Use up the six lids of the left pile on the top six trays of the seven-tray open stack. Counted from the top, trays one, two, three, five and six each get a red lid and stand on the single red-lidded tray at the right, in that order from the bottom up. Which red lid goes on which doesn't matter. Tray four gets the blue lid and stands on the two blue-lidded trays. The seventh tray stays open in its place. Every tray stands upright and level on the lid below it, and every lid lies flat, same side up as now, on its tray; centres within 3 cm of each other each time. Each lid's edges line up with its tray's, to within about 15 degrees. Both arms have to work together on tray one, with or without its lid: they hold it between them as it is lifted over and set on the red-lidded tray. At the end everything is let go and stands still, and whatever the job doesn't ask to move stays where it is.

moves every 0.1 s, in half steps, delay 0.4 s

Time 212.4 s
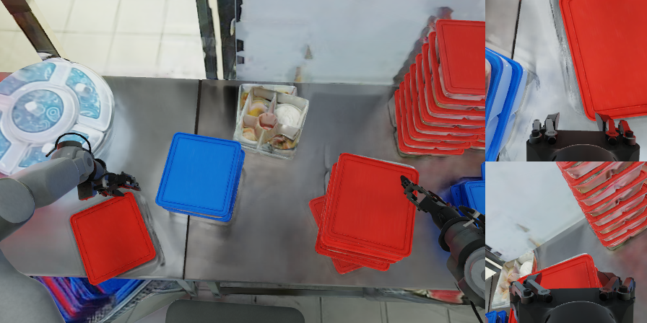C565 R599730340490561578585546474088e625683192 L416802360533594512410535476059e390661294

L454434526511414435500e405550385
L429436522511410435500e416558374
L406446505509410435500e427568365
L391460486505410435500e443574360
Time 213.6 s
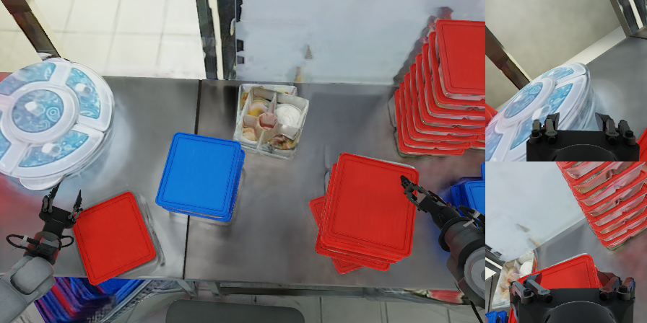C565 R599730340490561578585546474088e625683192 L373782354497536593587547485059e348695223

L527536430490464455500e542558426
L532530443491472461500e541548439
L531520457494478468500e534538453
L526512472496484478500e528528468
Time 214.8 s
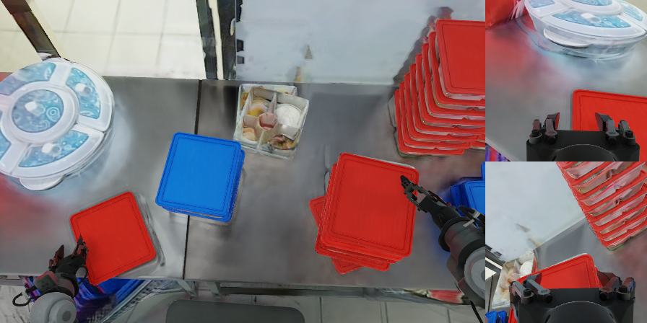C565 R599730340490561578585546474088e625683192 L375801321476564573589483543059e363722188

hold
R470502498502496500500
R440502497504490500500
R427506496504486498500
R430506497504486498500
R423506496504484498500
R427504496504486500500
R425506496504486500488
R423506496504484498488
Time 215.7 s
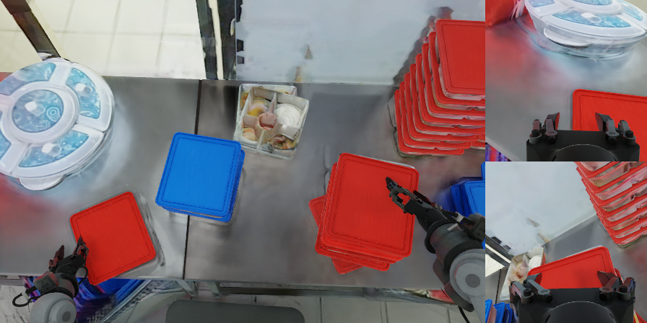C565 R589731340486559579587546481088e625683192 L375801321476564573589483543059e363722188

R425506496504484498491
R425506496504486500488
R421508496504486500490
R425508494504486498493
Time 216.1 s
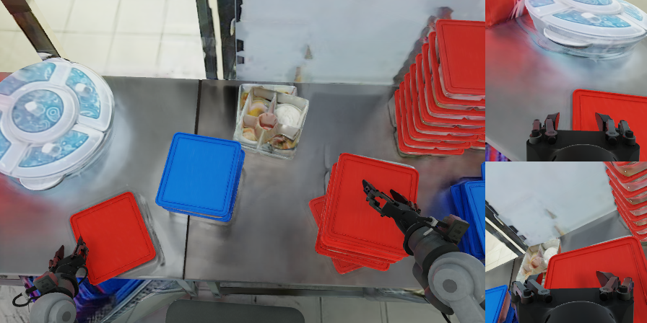C565 R575731339479557579589545491082e625684195 L375801321476564573589483543059e363722188

R425512494504486498488
R423516494504486498490
R421518494502484500493
R421522494502484500489
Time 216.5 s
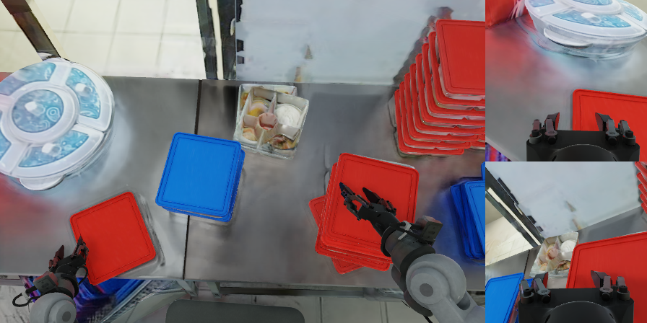C565 R560732338472554579590544501068e627686199 L375801321476564573589483543059e363722188

R423524496504484498490
R427526492502486498493
R427526494502486500489
R423526494504486500491
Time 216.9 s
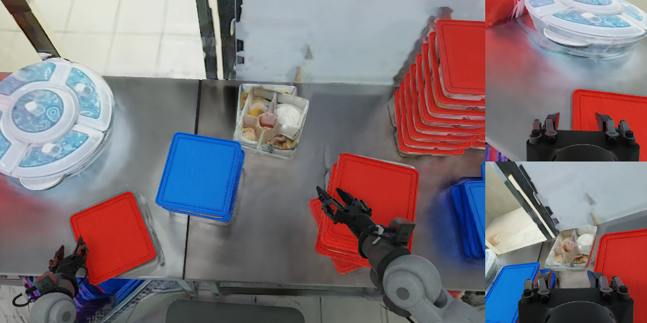C565 R546734338466552578590543511057e628688206 L375801321476564573589483543059e363722188

R425526492502486500494
R425526490502484500489
R425524494504484498490
R427526492502486498493
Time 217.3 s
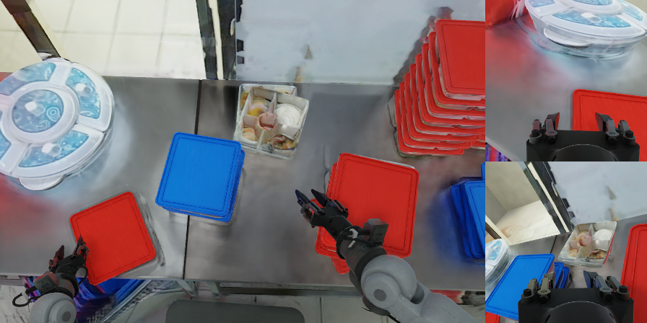C565 R533738337460550576589540521044e629691216 L375801321476564573589483543059e363722188

R425524494502486500500
R423524494502486500500
R429526493502488500500
R427524494504486500500
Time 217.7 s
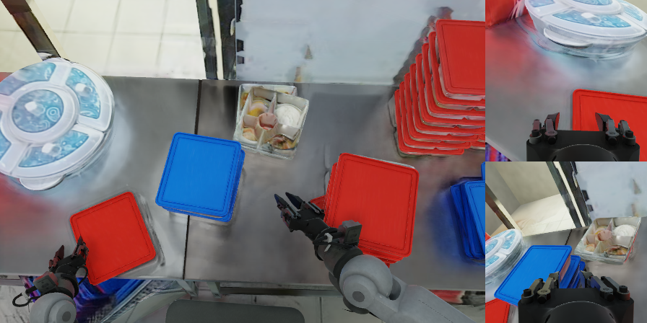C565 R519743336453549573587538530033e628695226 L375801321476564573589483543058e363722188

R425526494504486498500
R429526493502486498500
R427524492502486500500
R425524494504486500500
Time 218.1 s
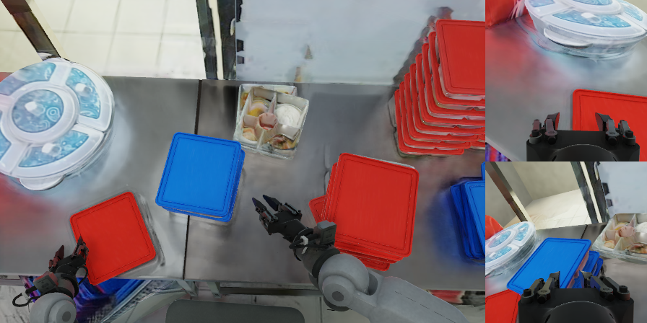C565 R506747336447547570585537539032e625701238 L375801321476564573589483543058e363722188

R427524494502486500500
R429526493502486500500
R427524494504486498500
R429524491504486498500
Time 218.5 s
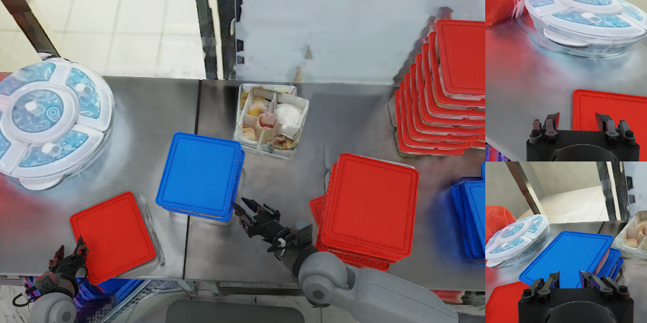C565 R492751335442546567581534547032e621707249 L375801321476564573589483543058e363722188

R427524492504486498500
R425526492502486498500
R427524494502486500500
R429522493504486500500
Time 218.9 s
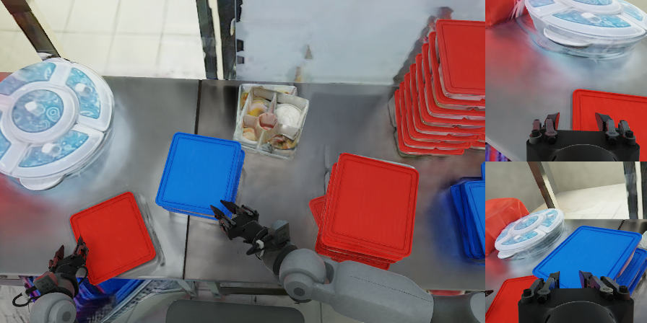C565 R479755334436545563577531556032e614712259 L375801321476564573589483543058e363722188

R427526494504486498500
R429524491502486498500
R429524493504486498500
R427526494504486500500
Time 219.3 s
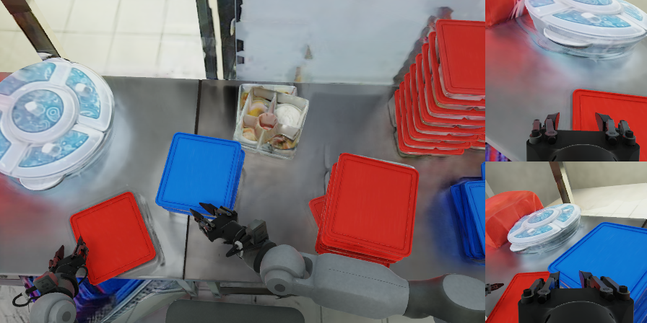C565 R465760333431544558572529563032e606717269 L375801321476564573589483543058e363722188

R427530492504486500500
R441546493502490498500
R451560494502492498500
R457564493502492498500
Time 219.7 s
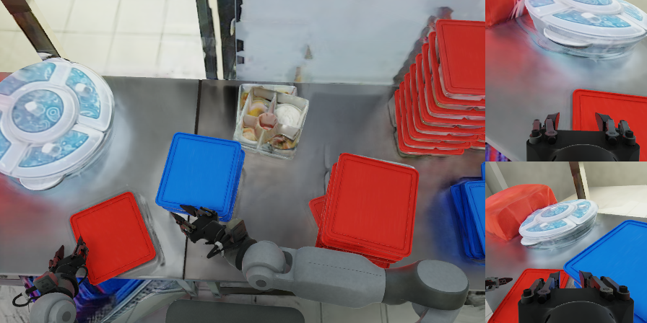C565 R452764333427543552566526571032e597721276 L375801321476564573589483543058e363722188

R463568495500492498500
R465568495500494500500
R470568496502496500500
R467570493500494498500
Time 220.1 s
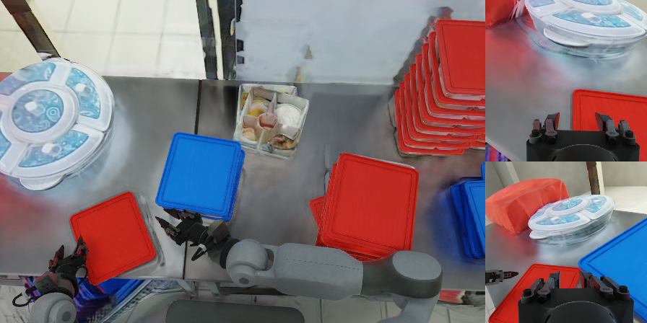C565 R441773332424543548561523576032e589726281 L375801321476564573589483543058e363722188

R469566494500494498500
R472554496502494498500
R479542494
R484534495
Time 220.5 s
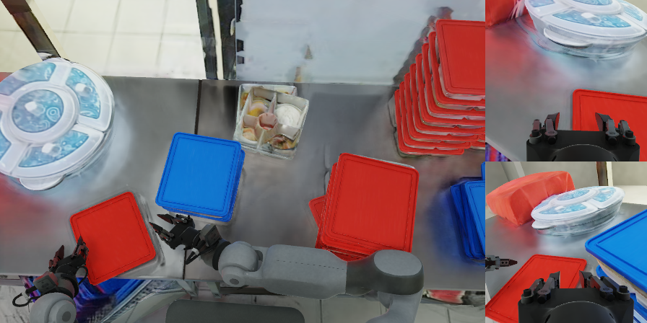C565 R435786332422542546558522578032e582731282 L375801321476564573589483543058e363722188

R486530497500498500500
R486526495
R490520497500498500500
R490518497
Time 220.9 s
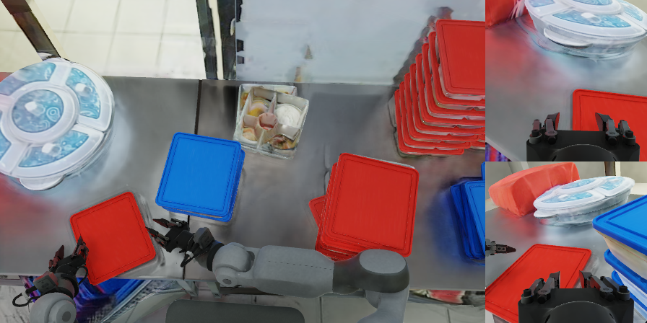C565 R430795331421543544556521580032e577734283 L375801321476564573589483543058e363722188

R494516498
R492514497500498500500
R492514497
R494514498
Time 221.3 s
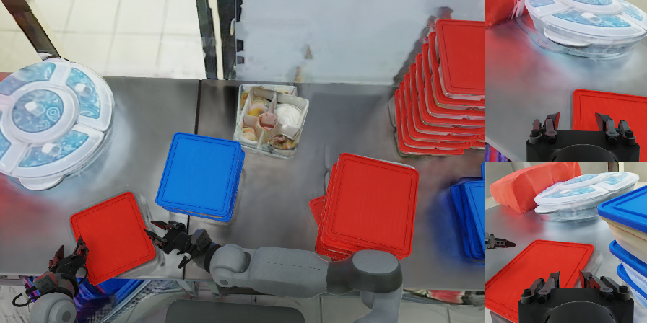C565 R428799331420542543555521581032e574736283 L375801321476564573589483543058e363722188

R494510496
R496506496
R498502498
hold
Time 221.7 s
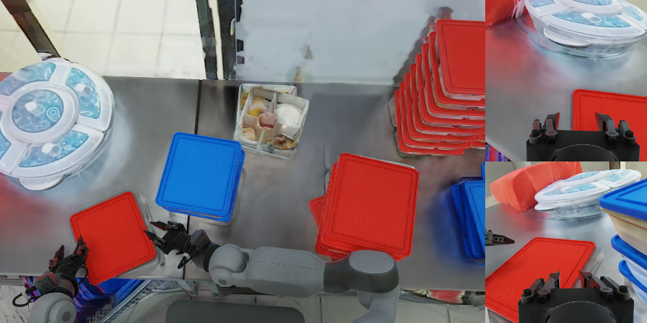C565 R427802331420542542554521581032e573737283 L375801321476564573589483543058e363722188

hold
R500510498500498500500 L500512500500500500477
R498518496 L498524500500500500477
R500524498 L496534500498500500484
R500524496 L496532500
